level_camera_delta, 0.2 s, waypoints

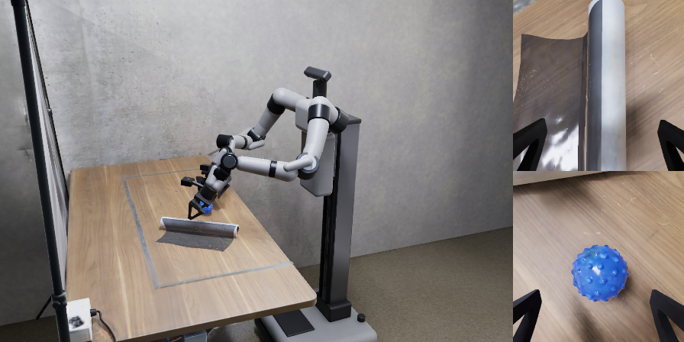R -200 787 1868, -24 79 -57, -92 1 40, 89. L -237 780 1675, -53 84 12, 23 0 97, 89. Base. Camera 865, 0 34 94, 100 0 0

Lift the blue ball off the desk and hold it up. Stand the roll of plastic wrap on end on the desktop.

R497518493500500499499 L493521502500500495500
